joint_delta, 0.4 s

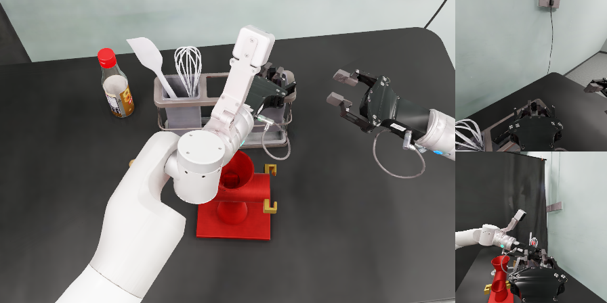R joints 26 41 -30 -67 60 -22 64, 512 -178 252, 41 87 26, 90 -44 3, 34. L joints -33 7 42 -81 -25 30 7, 598 -94 195, 79 -54 -30, -57 -82 0, 13. Camera 100 42 841, 49 -6 -87, -13 -99 0

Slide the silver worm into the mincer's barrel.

R500501495500503499500499 L492501492482494524502487
